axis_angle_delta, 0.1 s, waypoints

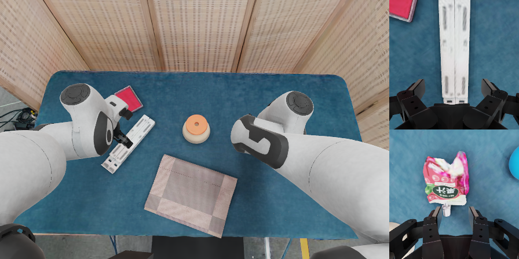R 558 -202 79, 10 10 -99, -67 -72 -15, 42. L 498 296 93, 1 0 -100, -51 -86 0, 85. Camera 249 -6 873, 37 3 -93, 8 -100 0

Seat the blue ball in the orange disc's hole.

right position: -1.4 -10.8 -0.4; rotation: -0.70 0.72 -0.01 4.0; gripper: 8.5
left position: -2.9 1.7 3.5; rotation: 0.11 0.38 0.92 0.9; gripper: 8.5
